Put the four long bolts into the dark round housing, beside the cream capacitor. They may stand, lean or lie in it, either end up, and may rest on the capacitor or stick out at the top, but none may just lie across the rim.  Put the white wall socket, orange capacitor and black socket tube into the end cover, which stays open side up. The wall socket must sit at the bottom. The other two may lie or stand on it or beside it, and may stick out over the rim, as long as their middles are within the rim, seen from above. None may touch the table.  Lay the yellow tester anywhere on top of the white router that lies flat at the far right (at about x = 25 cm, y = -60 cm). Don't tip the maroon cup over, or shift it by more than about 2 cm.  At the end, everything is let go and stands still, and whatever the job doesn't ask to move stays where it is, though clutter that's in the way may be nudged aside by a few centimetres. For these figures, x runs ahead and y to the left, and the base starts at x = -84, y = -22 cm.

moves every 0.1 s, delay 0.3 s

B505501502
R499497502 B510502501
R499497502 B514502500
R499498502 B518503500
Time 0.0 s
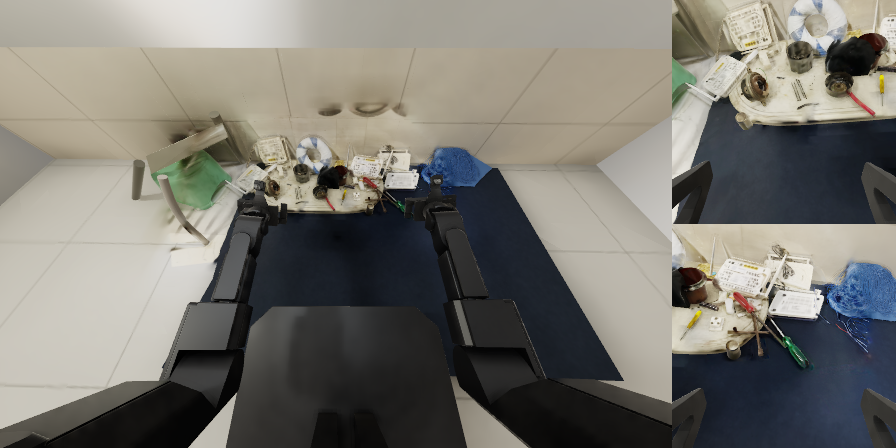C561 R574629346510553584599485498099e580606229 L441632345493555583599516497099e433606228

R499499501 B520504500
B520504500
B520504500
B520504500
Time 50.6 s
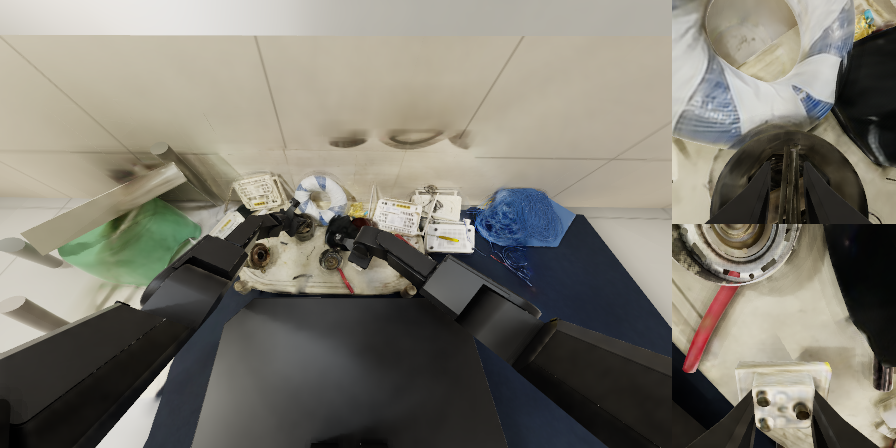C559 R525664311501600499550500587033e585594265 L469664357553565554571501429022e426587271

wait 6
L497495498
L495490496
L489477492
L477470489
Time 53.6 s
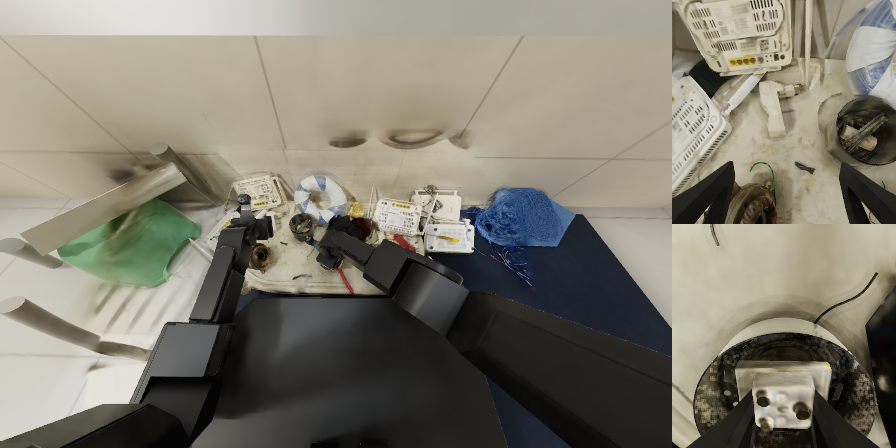C559 R498679317500600500550500587033e553590278 L438636337494571570600501507069e428601226

R502503499500501499509
hold
hold
hold
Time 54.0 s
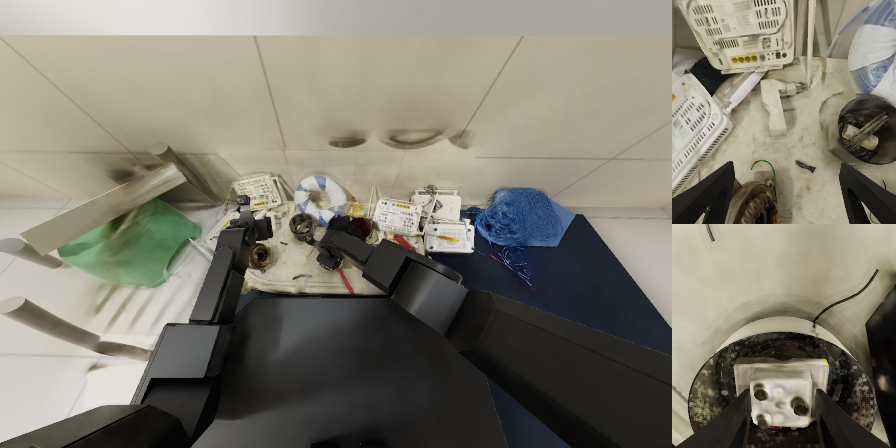C559 R498679317501600499550500587041e552590278 L437637336494571570600501508069e429601226

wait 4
R499492501
R499485501
R507476498501499504500
R518472493501499504500
R539475495503497509495
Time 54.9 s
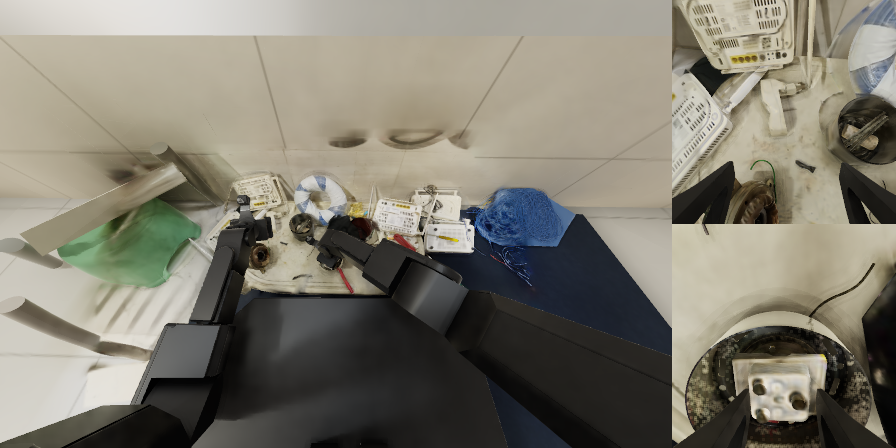C559 R499678317503600499550499587041e554591278 L437637336494571570600501508069e429602226

R549477499505495514495
R562478508507494514500
R563480511507493514500
R559483516507493515500
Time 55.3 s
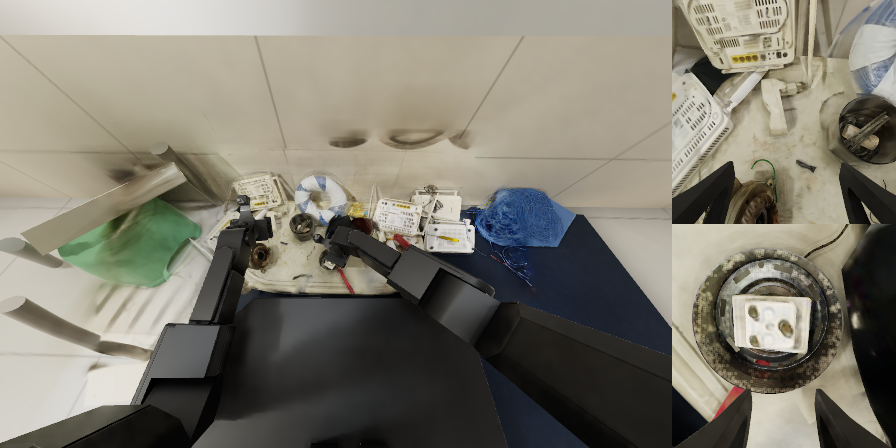C559 R510669315497600501545500589038e571593272 L437637336494571570600501508069e429602226

R559488520507493516500
R556502526505494513500
R554513535505495510500
R536525530502499504500
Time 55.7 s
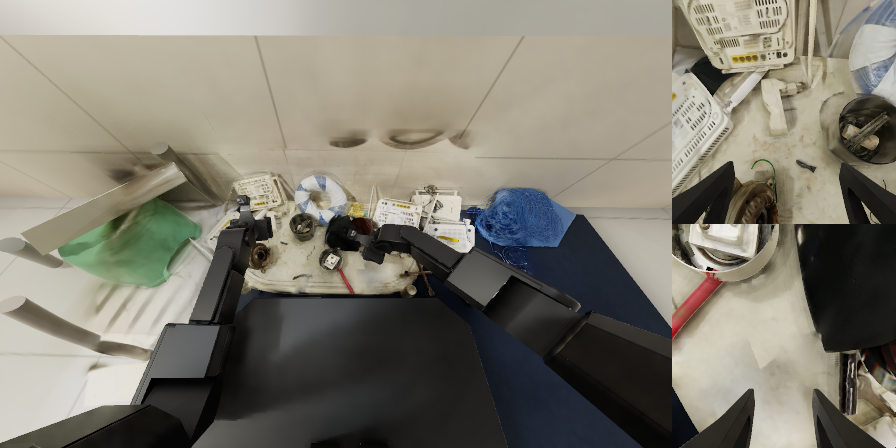C559 R533664318474596508534501594037e597587268 L437637336494571570600501508069e429602226

R521533517499502499500
R501527506
R492518500
R496507502
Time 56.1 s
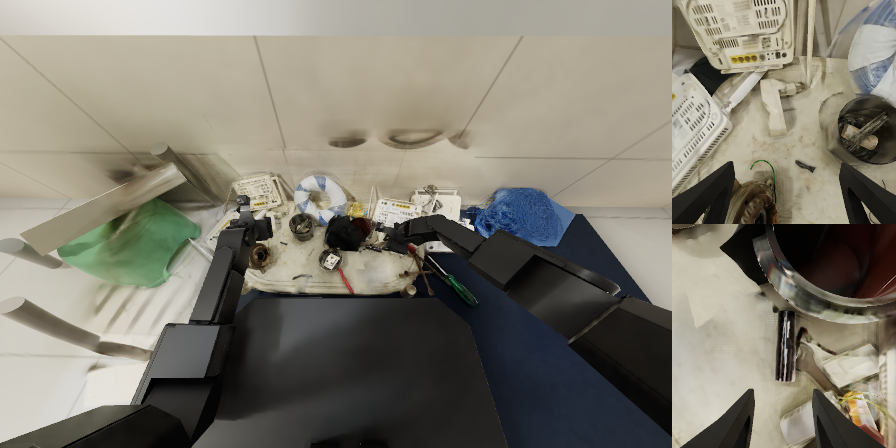C559 R550669330460591513527498596037e604579274 L437637336494571570600501508069e429602226

R501502505
R500498505
R498498505
R497498504
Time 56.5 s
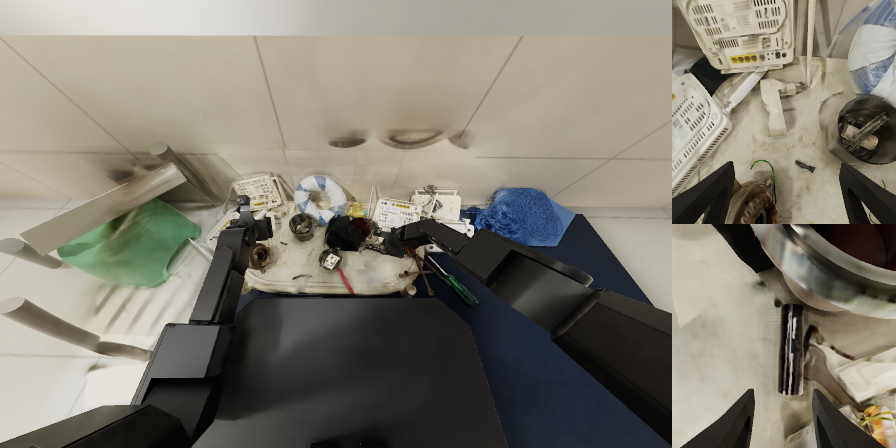C559 R549676328461591511528500596037e599580277 L437637336494571570600501508069e429602226

R497498504
R497498503
R498499502
hold
hold
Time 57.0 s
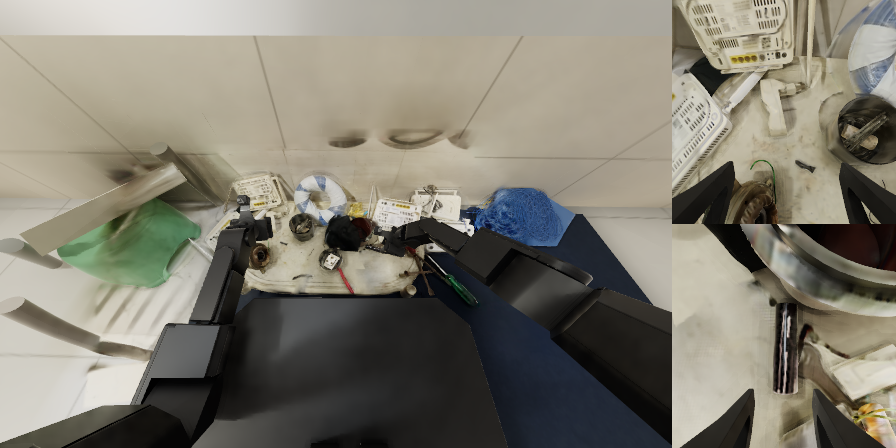C559 R549675329461591511528500596037e599580277 L437637336494571570600501508069e429602226

R497504501
R494508502
R493513502
R494515501
R498513500
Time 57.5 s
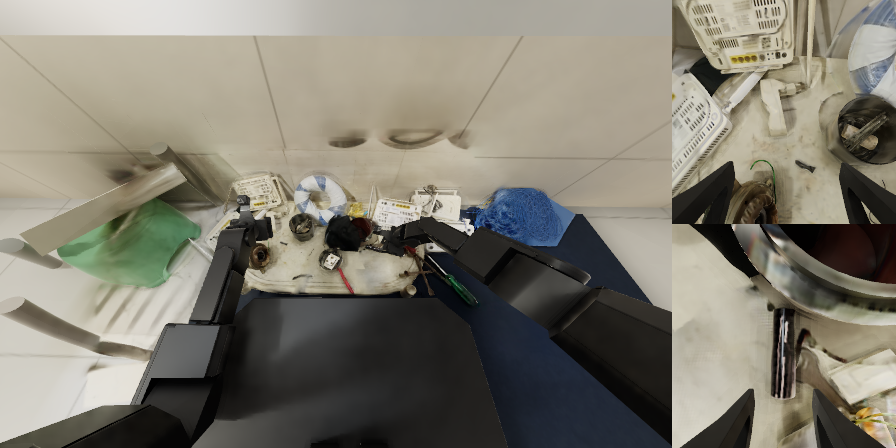C559 R548676330460591512528500596037e597580278 L437637336494571570600501508069e429602226

R501511500
R502510500
R501510501
R500509500
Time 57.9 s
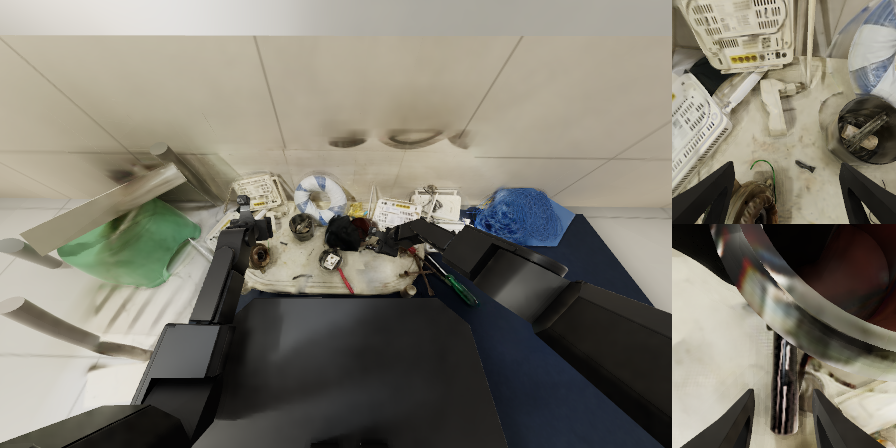C559 R544679331459591512528500596037e592581281 L437637336494571570600501508069e429602226

R501509499
R503506499
R504504499
R503502500
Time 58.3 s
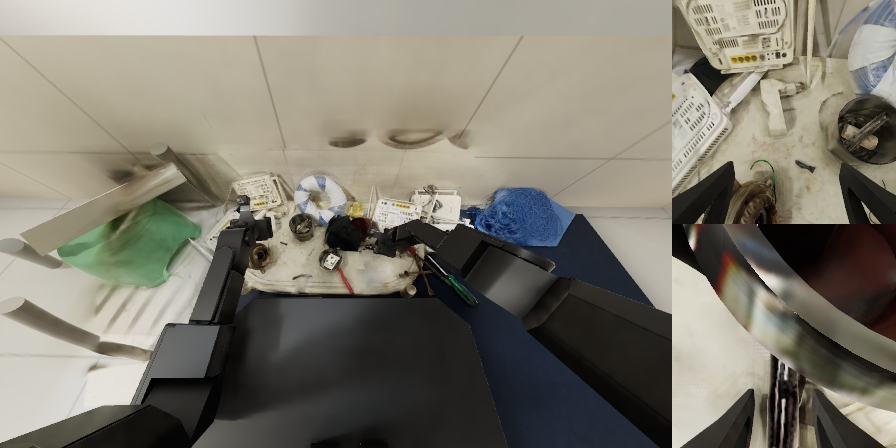C559 R544682331459591512528500596037e588581283 L437637336494571570600501508069e429602226

R503502500
R502502499
R502502499
R501502499
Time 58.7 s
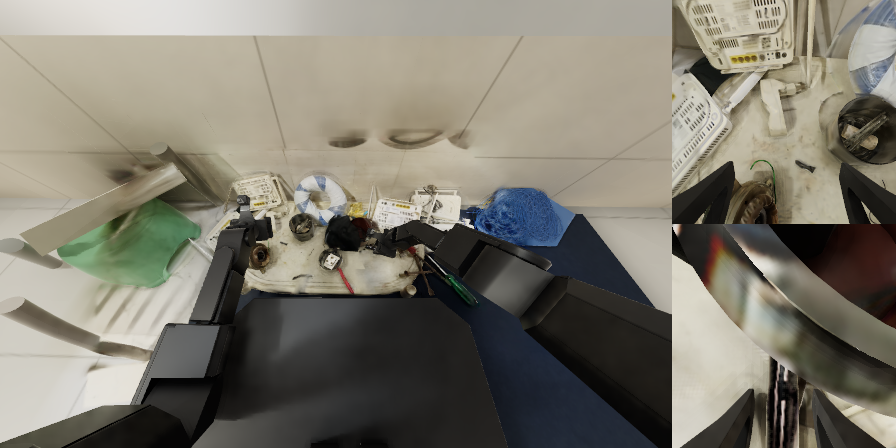C559 R544683331460591512528500596037e587581283 L437637336494571570600501508069e429602226

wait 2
R500501499499500500463
R501501499499500500463
R500501500500500500479
R500501500500500500481
R500501499500500500481
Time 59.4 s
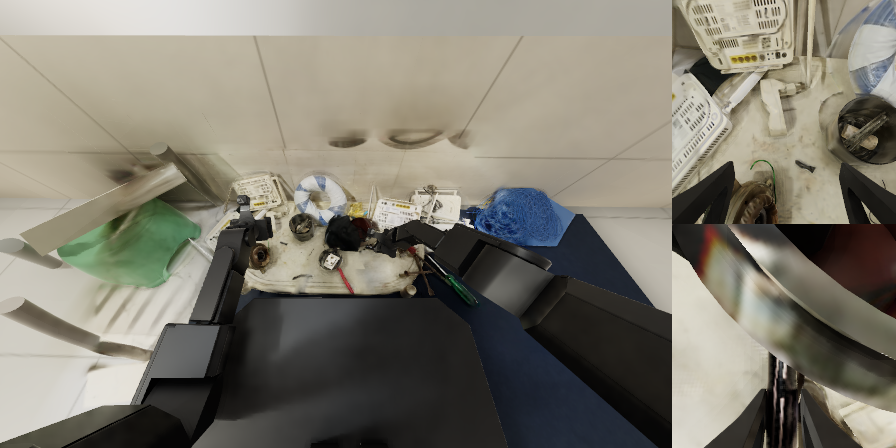C559 R544683331460591511528500596020e587581283 L437637336494571570600501508069e429602226

R500501499500500500482
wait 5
R503496498
R505490496
R504480488
R500476480
R481468470501501503490
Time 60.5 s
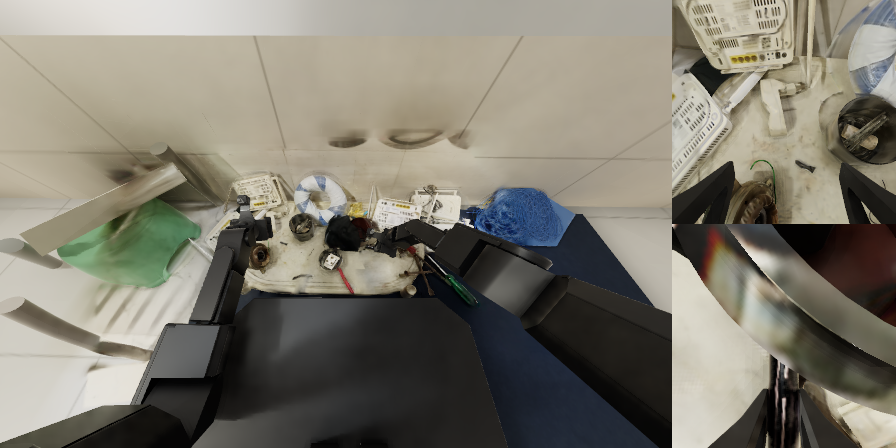C559 R545682331462592511527500596019e589581282 L437637336494571570600501508069e429602226

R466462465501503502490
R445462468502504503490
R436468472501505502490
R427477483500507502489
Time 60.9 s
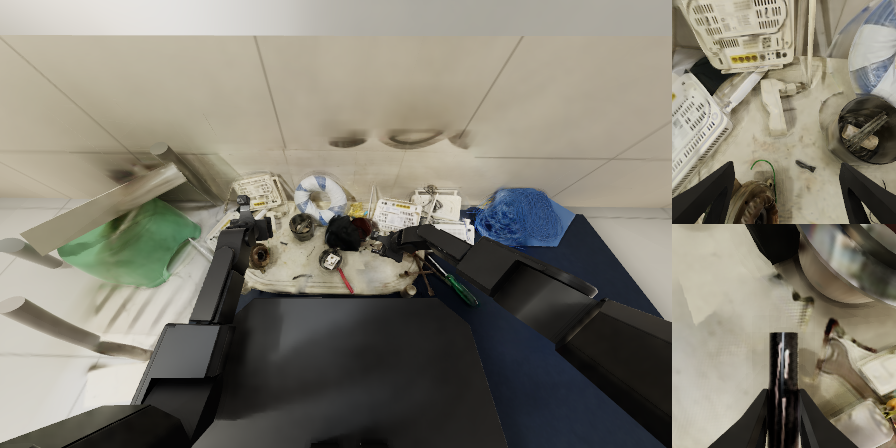C559 R547674322467594511532500595019e600583271 L437637336494571570600501508069e429602226

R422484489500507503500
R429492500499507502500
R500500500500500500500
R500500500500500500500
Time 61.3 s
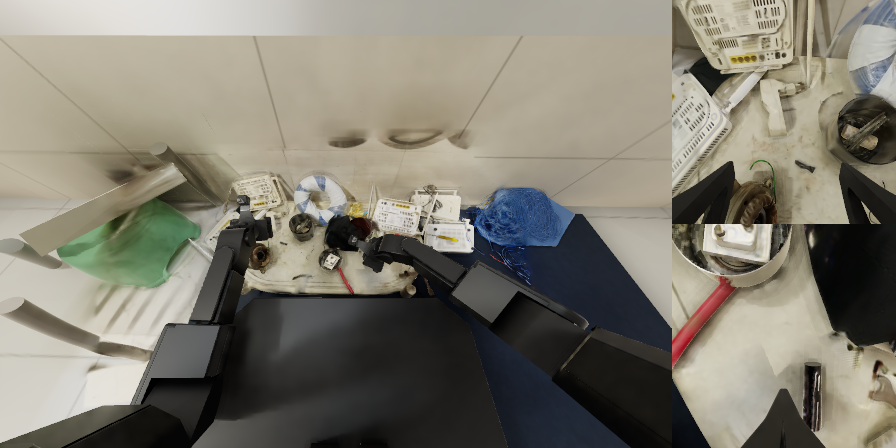C559 R525666313472595514542499591000e597591261 L437637336494571570600501508069e429602225

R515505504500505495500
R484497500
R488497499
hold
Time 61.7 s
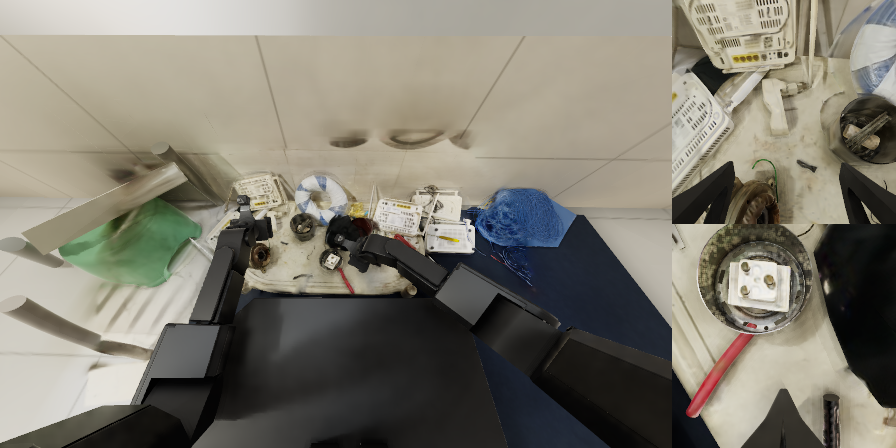C559 R518664313474595515546499589000e590594261 L437637336494571570600501508069e429602226

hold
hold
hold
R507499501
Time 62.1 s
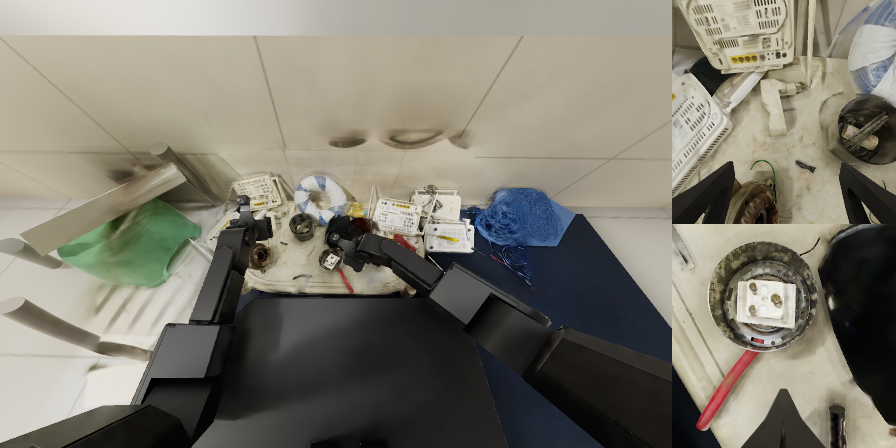C559 R514663313472595515546499589000e588595261 L437637336494571570600501508069e429602226

R515498501
R535504503499497498536
R549508504498496497536
R559515508497497496527
R560518512498497495508
R548521512498499495500
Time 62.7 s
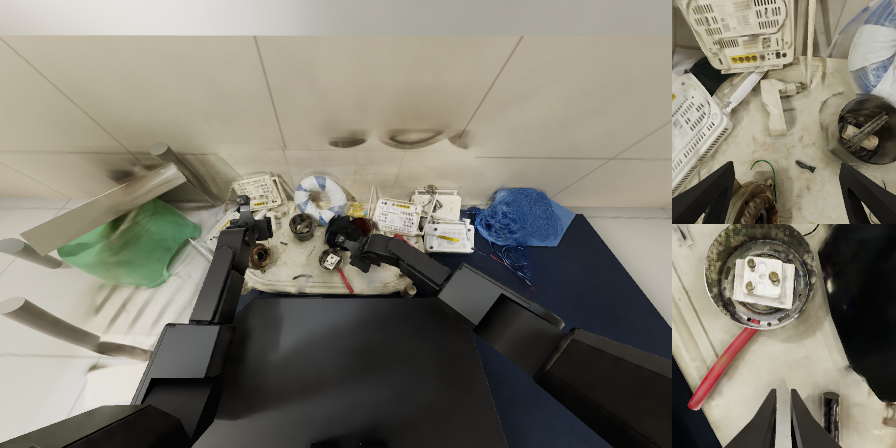C559 R521664312472595513541500591019e593593261 L437637336494571570600501508069e429602226

R535523507498500496500
R517521503498500497500
R507517503
R500509504
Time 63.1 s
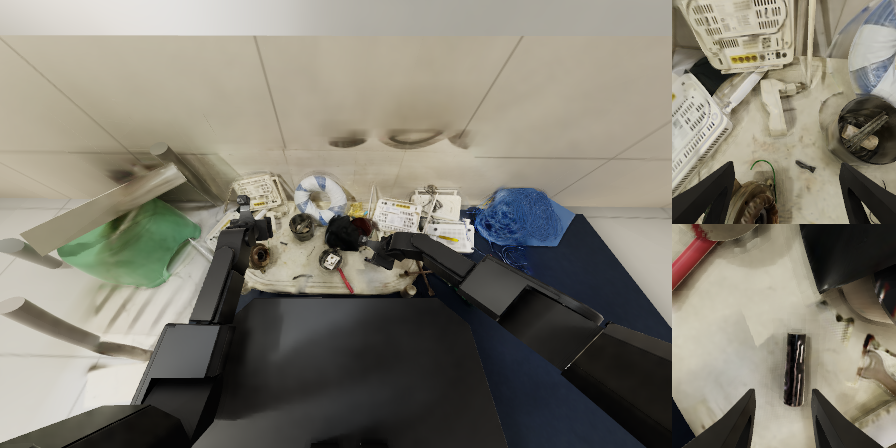C559 R540670315474596510537500593035e602587263 L437637336494571570600501508069e429602226

R497504504
R498501504
R500501504
R499501503
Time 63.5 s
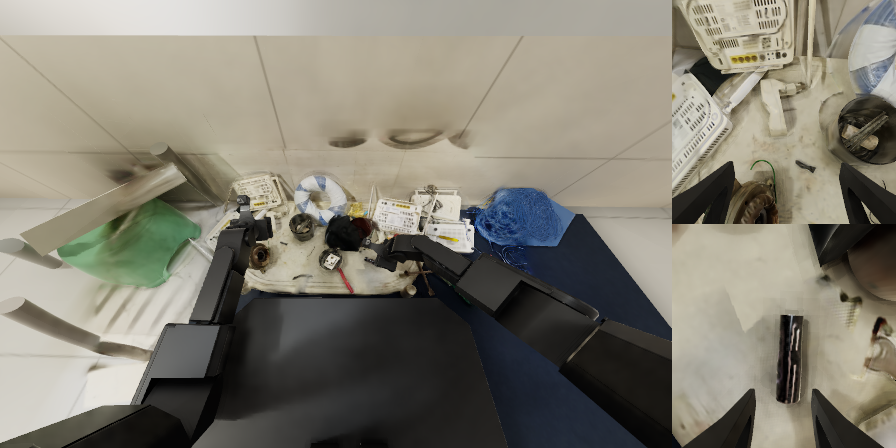C559 R543675315476597509537501593035e601587264 L437637336494571570600501508069e429602226

R499501503
R499501503
R499501502
hold
hold
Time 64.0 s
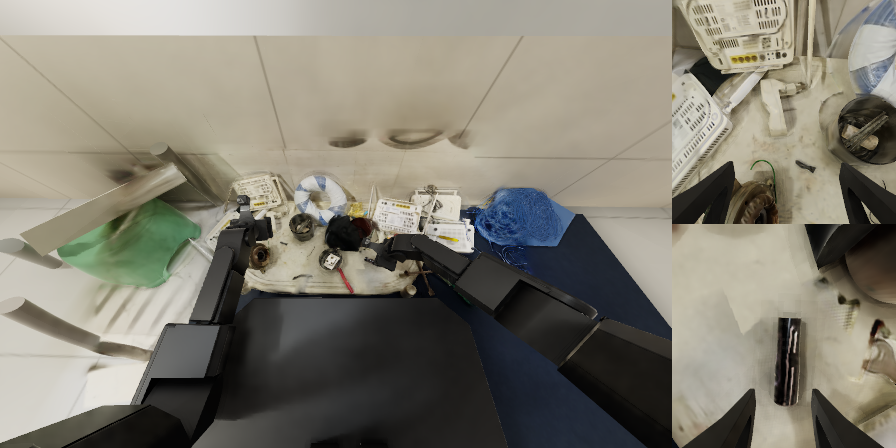C559 R543675315476597509537501593035e600587265 L437637336494571570600501508069e429602226

hold
R499506500501501501500
R498510500501502502500
R499515499500503502500
R500517498500503502500
